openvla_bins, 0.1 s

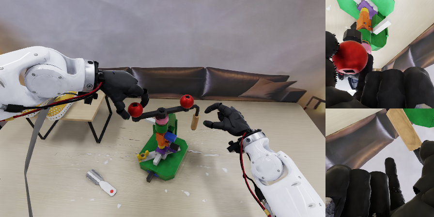R 164 35 645, -95 -4 30, -25 67 -70, 41, tips -50 -118 198, -29 -167 200, -42 -128 96, -29 -131 86, -8 -124 83. L -89 3 539, 33 87 37, 65 -49 58, 44, tips -25 122 204, -15 174 190, -28 134 93, -16 135 89, 2 128 78. Camera 686, -1 -73 -69

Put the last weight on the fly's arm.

128 128 128 128 128 128 119 128 128 128 128 128 128 128 128 128 128 128 128 128 128 128 128 128 128 128 128 128 0 128 128 128 128 128 128 128 128 128 128 128 128 128 128 128
